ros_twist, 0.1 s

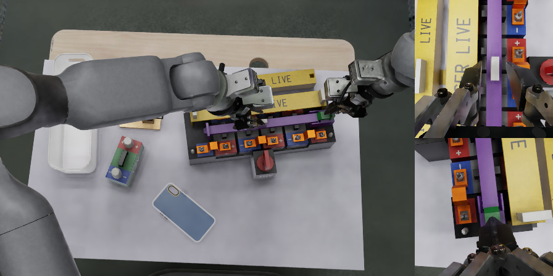R 479 -212 117, -6 34 -94, 99 17 0, 0. L 457 -62 133, 8 -49 -87, -99 -16 0, 27. Camera 108 43 1230, 26 1 -97, 4 -100 0

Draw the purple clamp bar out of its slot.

right_twist: {linear: {x: 0.003, y: -0.007, z: 0.000}, angular: {x: 0.00, y: 0.00, z: 0.00}}
right_gripper: {position: 0.000}
left_twist: {linear: {x: -0.005, y: 0.005, z: -0.063}, angular: {x: 0.02, y: 0.02, z: 0.01}}
left_gripper: {position: 0.026}
